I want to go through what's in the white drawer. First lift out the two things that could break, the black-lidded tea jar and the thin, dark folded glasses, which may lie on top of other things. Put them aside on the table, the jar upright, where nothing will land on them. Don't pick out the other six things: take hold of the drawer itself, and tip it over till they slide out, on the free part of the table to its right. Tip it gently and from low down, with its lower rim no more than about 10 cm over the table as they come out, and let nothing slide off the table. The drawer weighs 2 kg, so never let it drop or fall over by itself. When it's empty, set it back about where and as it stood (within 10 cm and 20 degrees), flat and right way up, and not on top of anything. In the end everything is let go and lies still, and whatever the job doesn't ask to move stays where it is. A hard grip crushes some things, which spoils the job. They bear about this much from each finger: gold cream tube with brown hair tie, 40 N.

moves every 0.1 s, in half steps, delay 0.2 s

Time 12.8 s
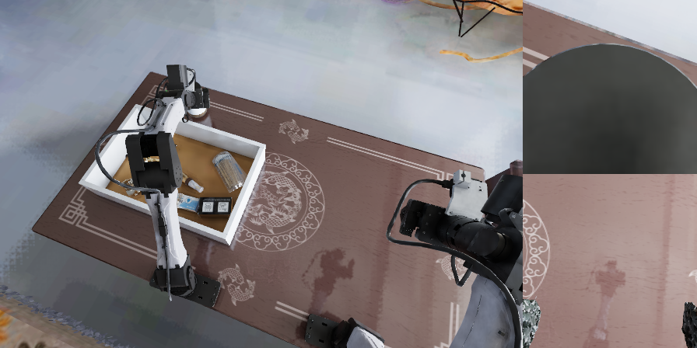C564 R590633285515588545596499471094 L440689415496573568600501505093

L499414486491496498500
L490364492501484496500
L483344488505472493500
L468368458503448487495
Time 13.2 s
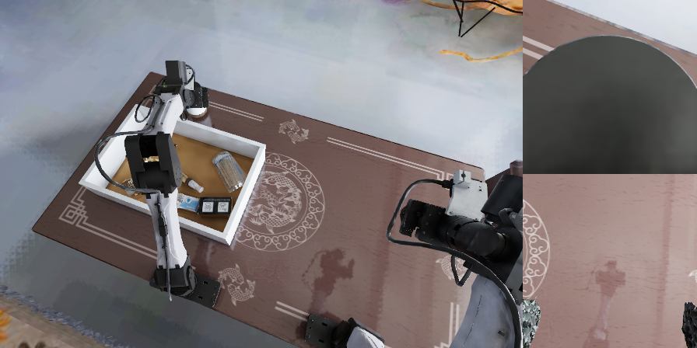C564 R590633285515588545596499471094 L440684414496576565600500506093

L456390434502428483495
L449416401497414478490
L446408383499406478490
L448404372501404477490
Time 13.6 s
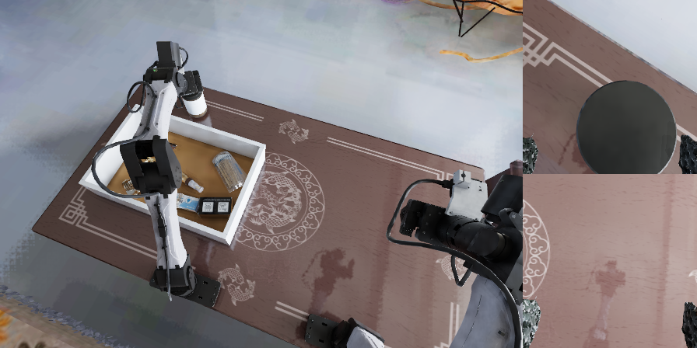C564 R590633285515588545596499471094 L436671411486577563596494529087

L447408368503402477490
L445428367501404477490
L441448366499406478490
L439490378499418480490
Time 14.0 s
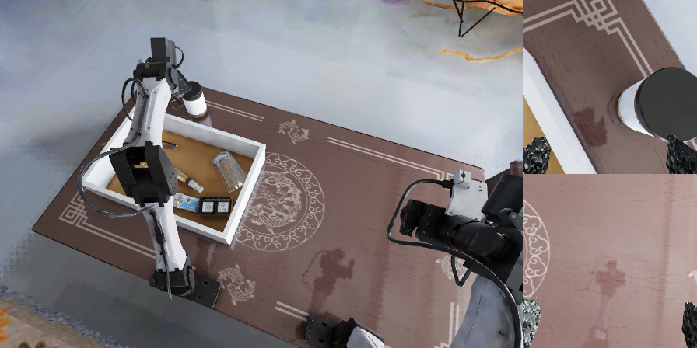C564 R590633285515588545596499471094 L429663396470581550572485567072

L436520390500426482490
L442554407499444488490
L452568433501458494491
L467560456504474499494
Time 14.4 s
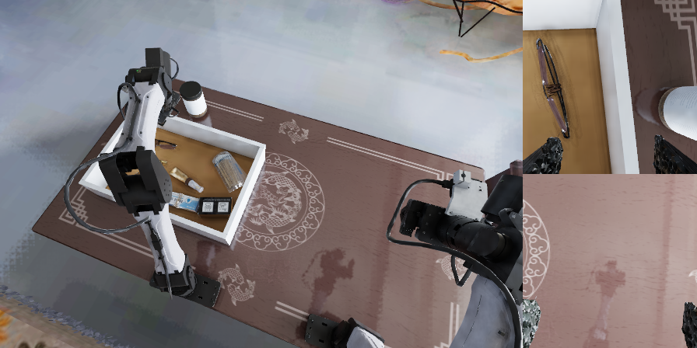C564 R590633285515588545596499471094 L422669379464588532540484590057

L474542475507482503500
L478510486509488504500
L479490488509492504500
L482474494510494506500
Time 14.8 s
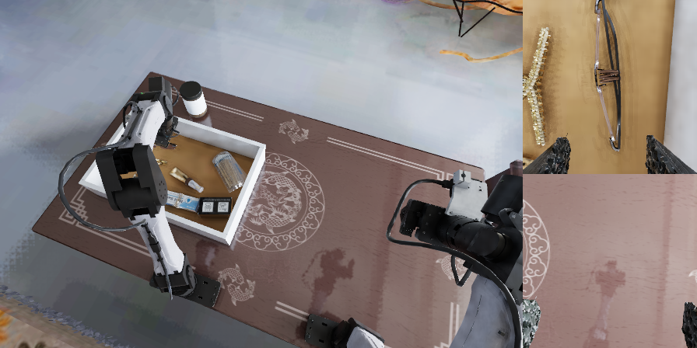C564 R590633285515588545596499471094 L419688369465592518528491596049

L485468495508496506500
L487460499510496506500
L487458497510496506500
L487458497508496506500
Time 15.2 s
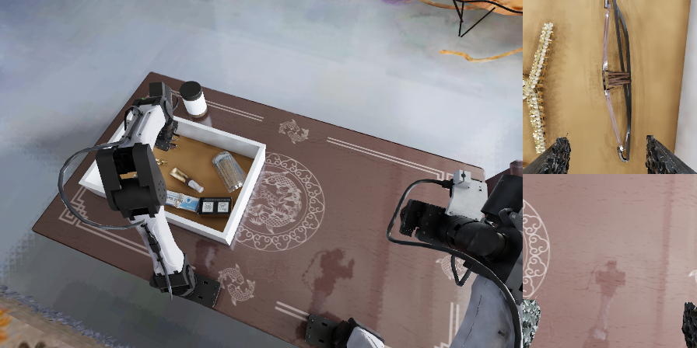C564 R590633285515588545596499471094 L418691368465592518526491596049

L487460495508496506500
L487462495508496506500
L488468494505496505500
L493482495
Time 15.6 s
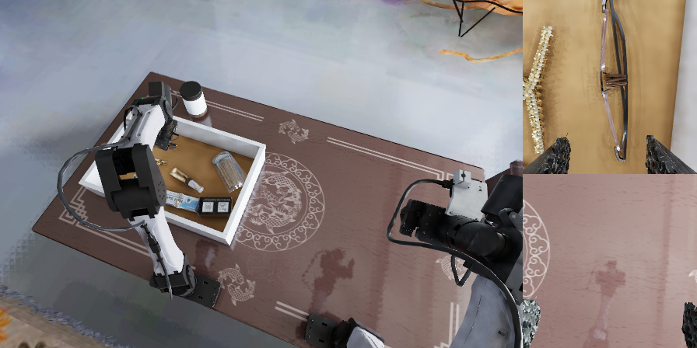C564 R590633285515588545596499471094 L418689368464591520526489596049

L497498497
L499506496
L501506496
L502506498
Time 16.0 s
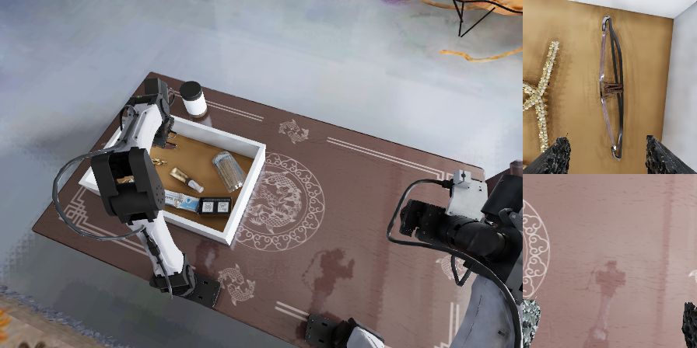C564 R590633285515588545596499471094 L417685368462590522525487596049

L502506498
L502506500
L502506500
L502506500
L502506500
L500504502
L500504502
L500504502
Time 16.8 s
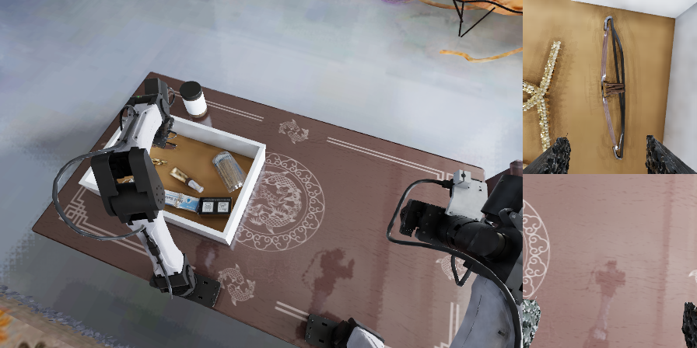C564 R590633285515588545596499471094 L417685368462590522525487596049

L500504502
L500504502
L500504502
L500504502
L495514513502502500500
L489526525506502501500
L481550533504504501500
L474568539506504501500
L471574535
L474572529504504499500
L480564519
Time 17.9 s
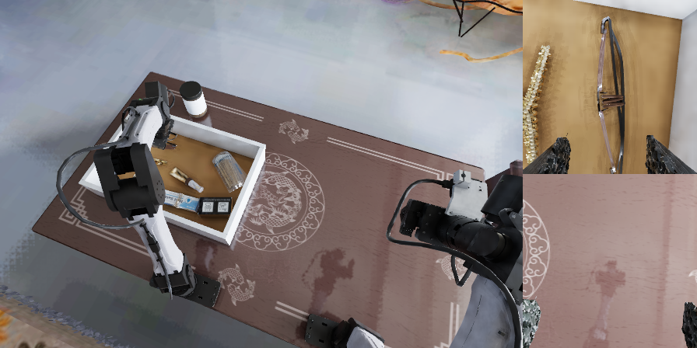C564 R590633285515588545596499471094 L414691370461590521524488596049

L485558516
L492552508500504498500
L495548505
L498538502497504497495
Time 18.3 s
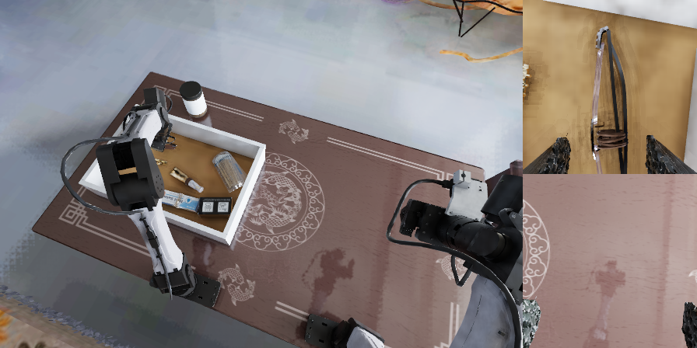C564 R590633285515588545596499471094 L410699373461589521523487596049

L500528502499504496495
L502522502
L503518503
L505518503
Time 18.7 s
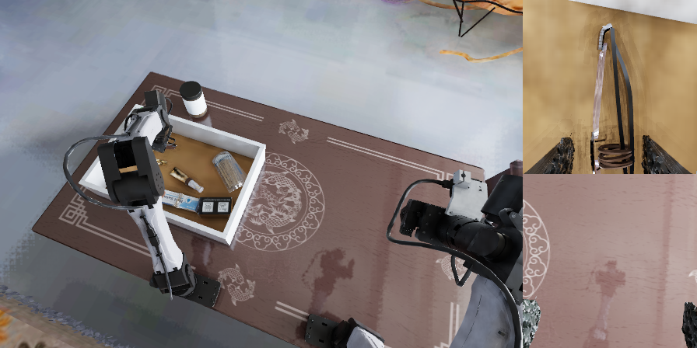C564 R590633285515588545596499471094 L409702373461590520523488597044

L505518503
L504516501500504498495
L504516499498504498495
L503512497498502498494
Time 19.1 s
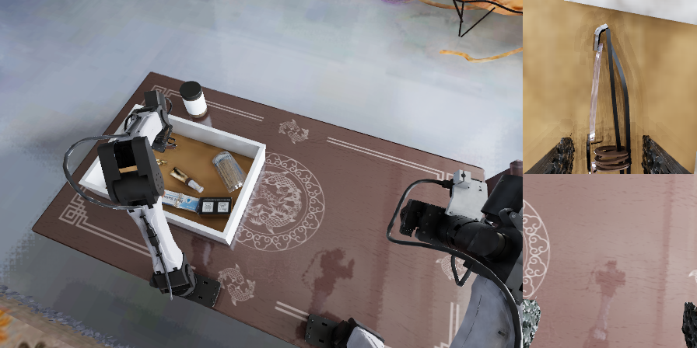C564 R590633285515588545596499471094 L409703373461590521523487596043

L502506498500502500494
L502500498500500500494
L500498500500500500494
L500496500500500500494
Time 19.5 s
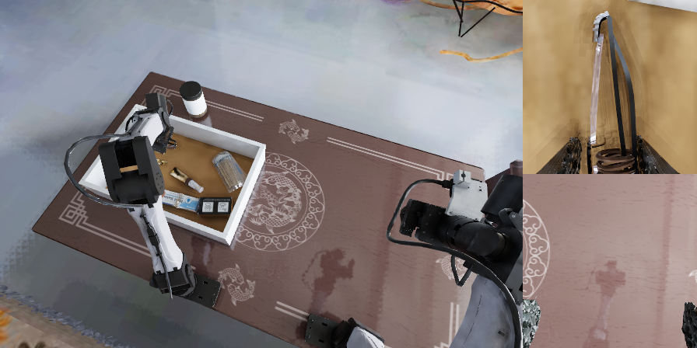C564 R590633285515588545596499471094 L409705373462590521525488596034

L500496500500500500494
L500496500500500500494
L500496500500500500494
L500496500500500500494
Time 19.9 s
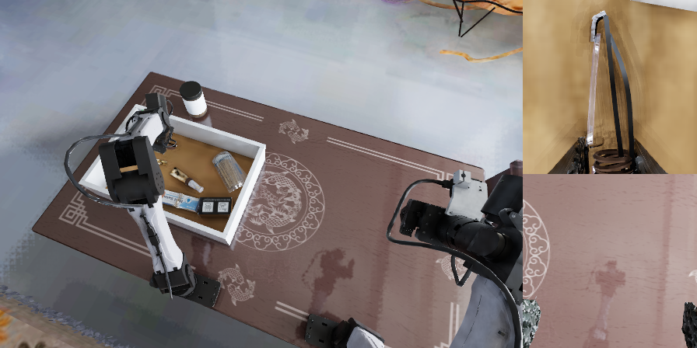C564 R590633285515588545596499471094 L409705373462590521525488596026

L500496498500500500494
L500496500500500500494
L500498500500500500495
L500496500500500500495
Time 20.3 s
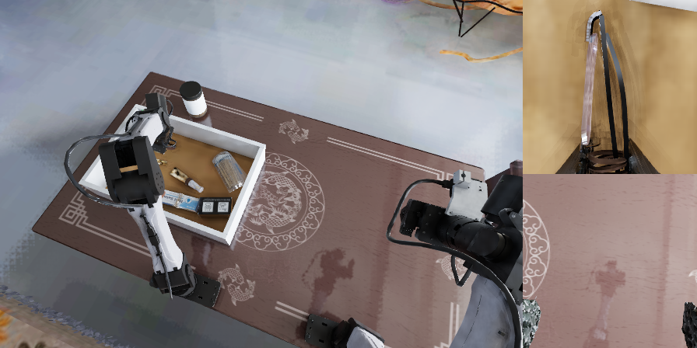C564 R590633285515588545596499471094 L409705373462590521525488596021

L508484488498498498507
L513472476494498499500
L521440468494500499500
L529406458492500500500
L519380459496502499500
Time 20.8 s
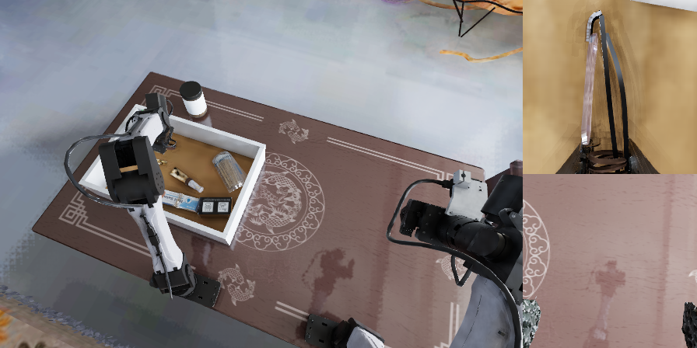C564 R590633285515588545596499471094 L409705373462590520525489596021

L510362471502504500500
L497352476506506501500
L484352473508508500500
L469356444509510502500
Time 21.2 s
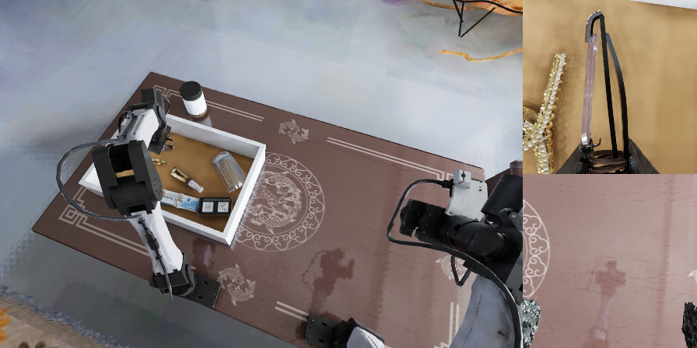C564 R590633285515588545596499471094 L411695367464592515525494597021

L450358417509512504500
L445384383509512504500
L449420360505514505500
L461458347500518502500
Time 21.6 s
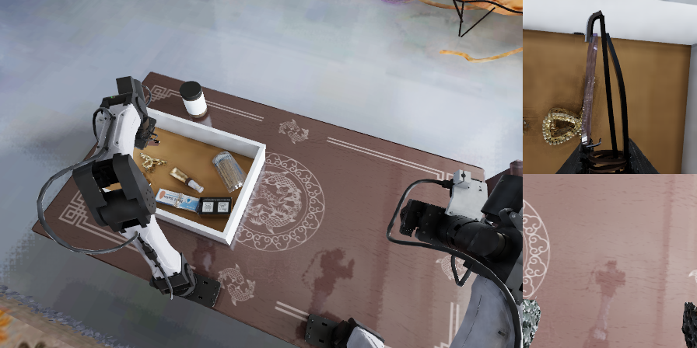C564 R590633285515588545596499471094 L404677359464591521529490595021

L464476350500520502500
L462476361505522503500
L459470368510524506500
L455470375512522509500
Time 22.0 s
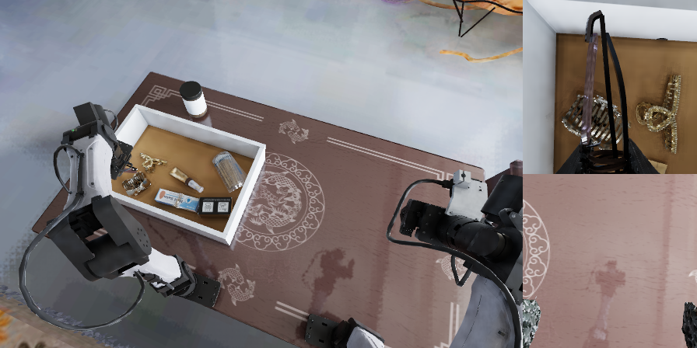C564 R590633285515588545596499471094 L396673331466593517531493595021

L449474378513522513500
L449502403514520517500
L448526426513518520500
L462570468513516520500
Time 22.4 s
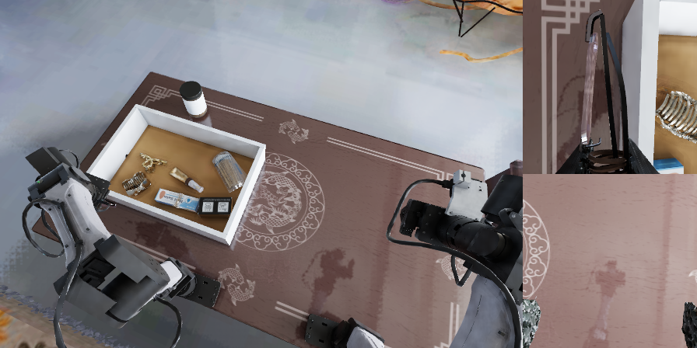C564 R590633285515588545596499471094 L388672305466592519532492594021

L464594496513512520500
L474594514512510518500
L474584522512506516500
L473560525511504514500
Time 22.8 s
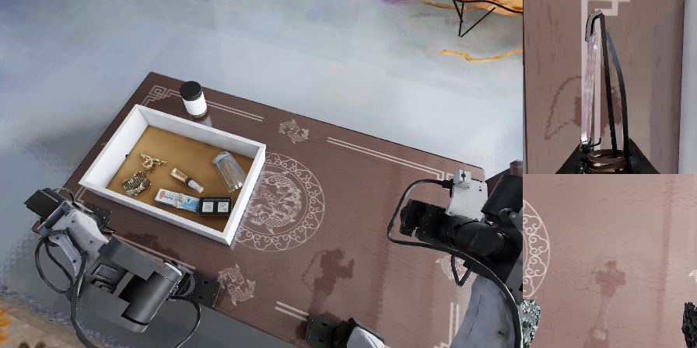C564 R590633285515588545596499471094 L386689293467593519535494594021

L476544522511502514500
L479524517511502512500
L487518513508502508500
L489508513508502506500
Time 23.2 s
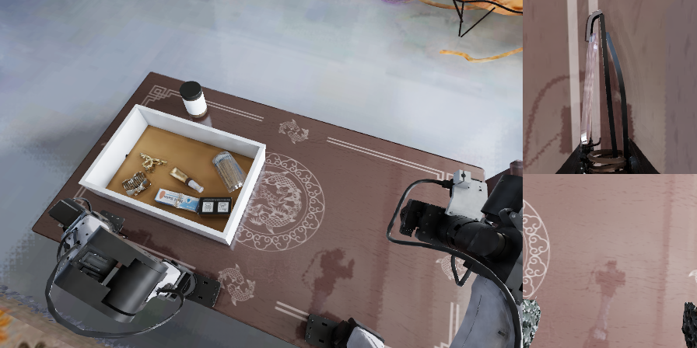C564 R590633285515588545596499471094 L386703293467593519536494593021

L489500513508502506500
L489494513508502506500
L489492513507502505500
L491494512507502505500
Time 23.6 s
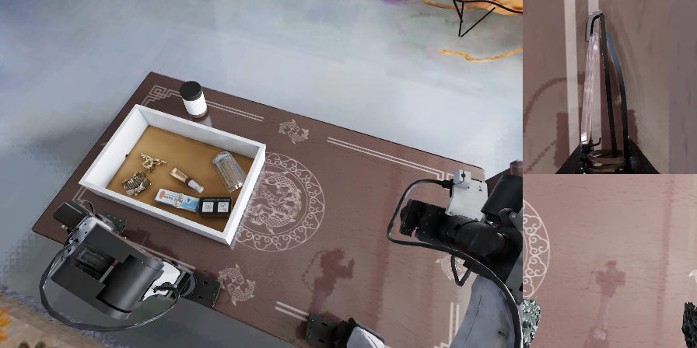C564 R590633285515588545596499471094 L386705293467592520537493593021

L492494512507502505500
L492494512505502505500
L495496507
L499498504
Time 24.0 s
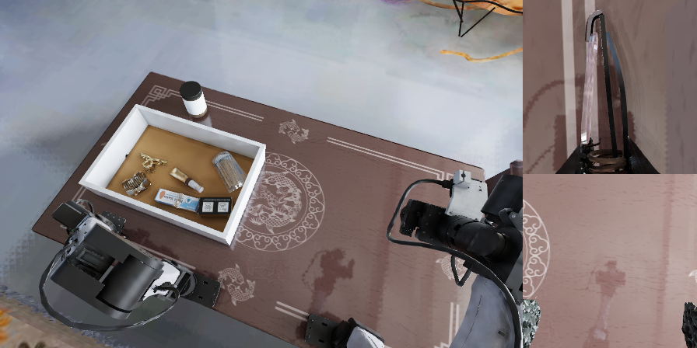C564 R590633285515588545596499471094 L385705294466591522537492593021

hold
hold
hold
hold
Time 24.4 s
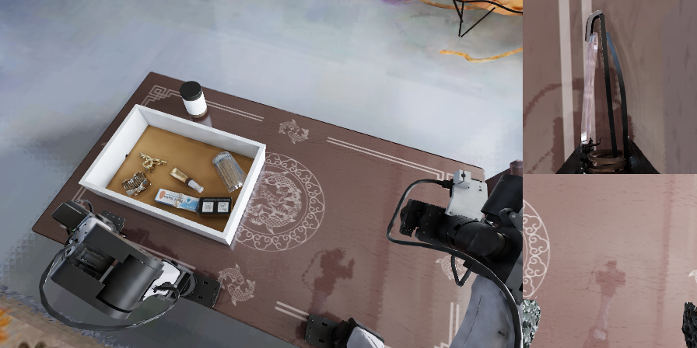C564 R590633285515588545596499471094 L385705294465591523537492592021

L500498500500500500525
L500498500500500500525
L500498500500500500514
hold
hold
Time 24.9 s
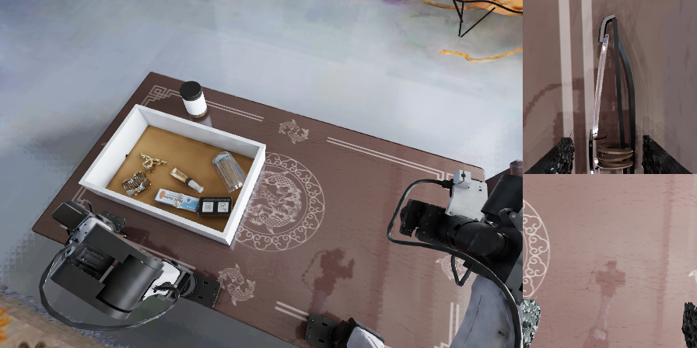C564 R590633285515588545596499471094 L385705294465591523537492592045

hold
L511488493497500495500
L522476487493500489500
R494504510502506500500 L524438490493506487500
R488508517504512499500 L520400499496510491500
R464518533506516499492 L509360531500532498500
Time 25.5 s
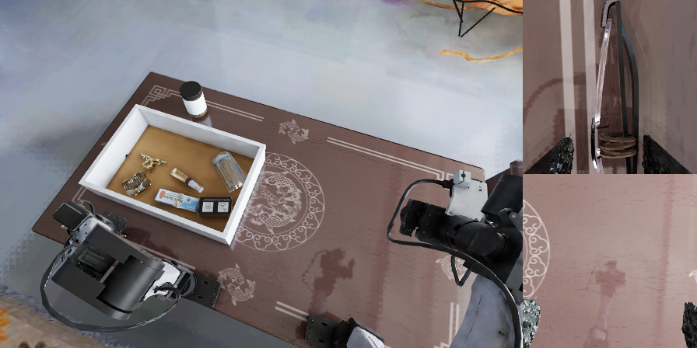C564 R590633285515588545596499471094 L387705293468592521537492592045

R445526545508520498492 L512348553500550498500
R419532558510520498488 L519350576500568500500
R405536567514522497491 L524358589500576500500
R396542573514522499488 L527374600498582502500
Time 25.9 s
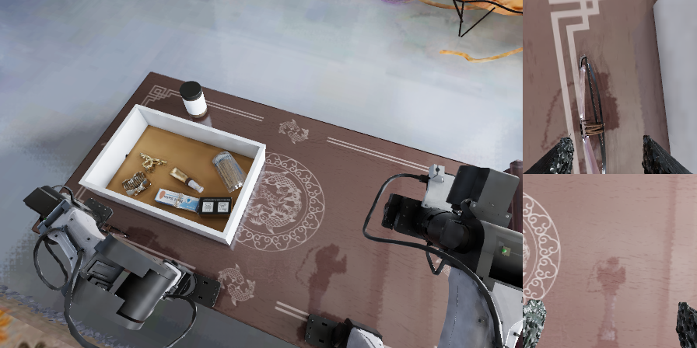C564 R581638290514589544595500470085 L384683300468590528551492586045

R392546576512522499492 L525390609497586505500
R392552582510522500490 L524404622500590510500
R390558585506520501494 L522410630504594516500
R389558581506520501492 L520422641509596521500
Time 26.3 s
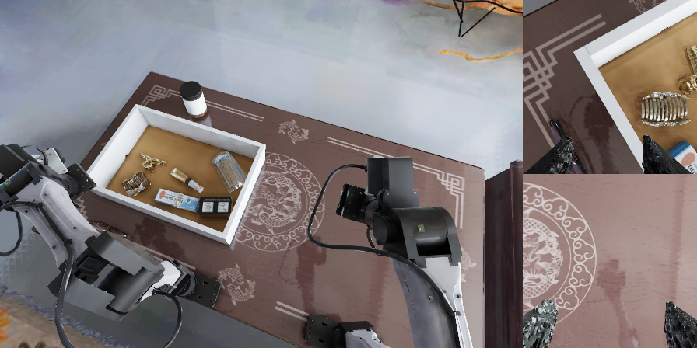C564 R559645299514588545596500471070 L383659318474587543581495559045

R387554579506518501494 L520432649510596524500
R383544582510516500492 L520464649509594522500
R380534587513516501494 L520488649507590521500
R382534585512514499493 L519544629498576509500
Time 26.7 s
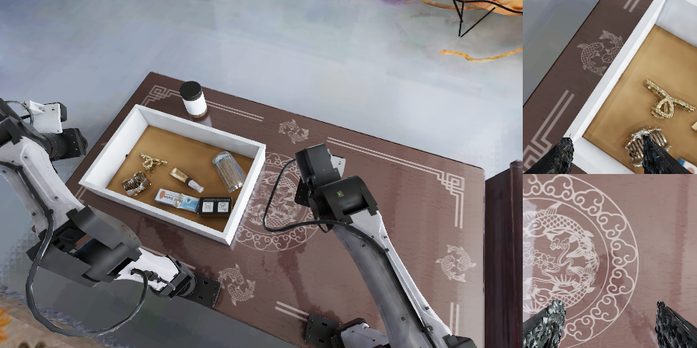C564 R538659310515590541595498469059 L382645342486581557598506516045

R383540580510514500500 L518584613487562499500
R388550575508512498500 L519628582477544489500
R391554570507510496500 L518648560470530484500
R411550559505508497500 L521638538471520482500
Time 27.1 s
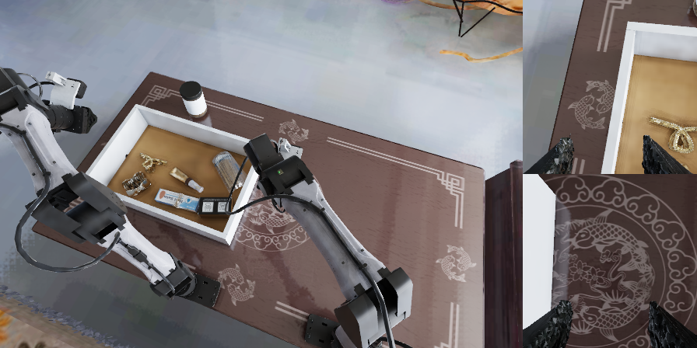C564 R517667322515590541595499468052 L381651364501580560597513481045

R427546548505506497500 L519616530476516483500
R456532533503506495500 L514576524483510488500
R473520525505504495500 L513550520490508490500
R489510515503504493500 L514528509492506494500
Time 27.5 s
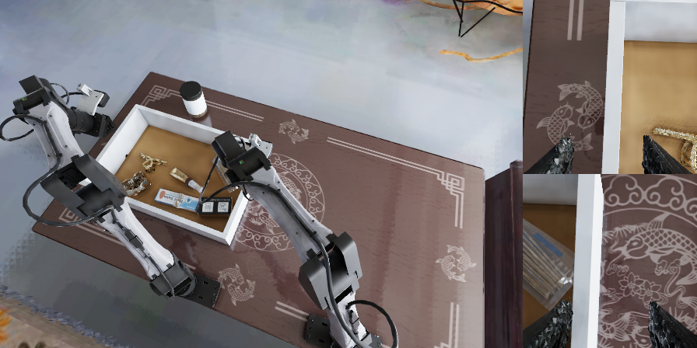C564 R500676331514589543595500467052 L382673372512587548595503470045

R501506506502504491500 L517518502492504494500
R505504503500504492500 L518514500494504493500
R508506498500504492500 L518516500494504493500
R508506498500504492500 L518520498492504494500
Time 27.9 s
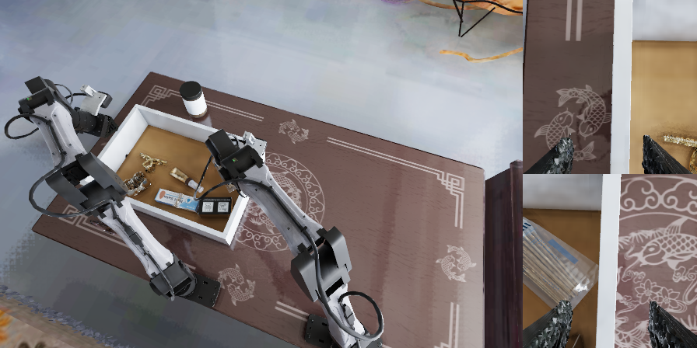C564 R497677334514589544594502467052 L381675374513587547595503468045

R508508498498504490500 L518520498492502492500
R506508499498502492500 L516518498494502493500
R505508497499502494500 L512514499495502495500
R507504494 L508506498
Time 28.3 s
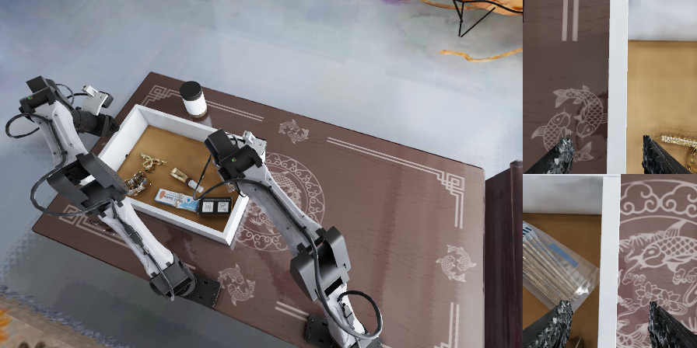C564 R497677334515588545594501466052 L382676374514588546594502467045

R505502495 L504502499
R505504495
R501504496 L498496502
R501504496 L498494502
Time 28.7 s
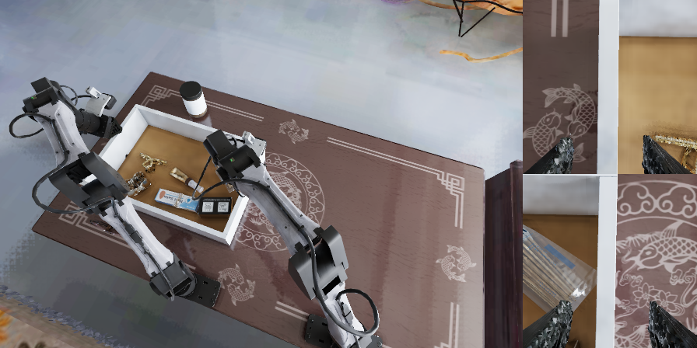C564 R497678334517588545594500465052 L383678374516589544594499467045

R502504498
R502502498
hold
hold
